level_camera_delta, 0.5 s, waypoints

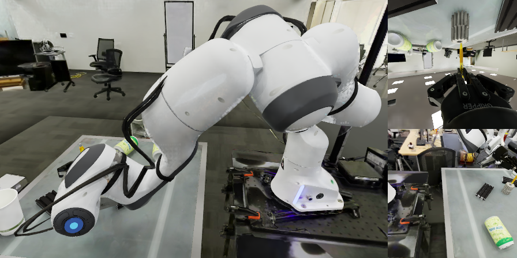R -350 420 572, -39 24 89, -91 -1 -40, 14. Camera 573, 1 47 88, 100 -1 0

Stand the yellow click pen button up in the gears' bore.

R500517502501500498486
